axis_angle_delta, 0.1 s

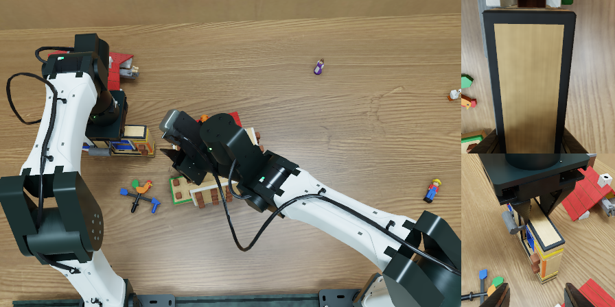R 306 142 209, 43 77 -48, 87 -49 0, 33. L 372 271 127, 0 0 -100, 100 -6 0, 31. Camera 34 36 906, 34 -1 -94, -3 -100 0

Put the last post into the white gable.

right position: 0.0 0.0 0.0; gripper: 3.3
left position: -0.1 0.1 -0.2; rotation: 0.38 0.92 0.02 0.6; gripper: 4.6
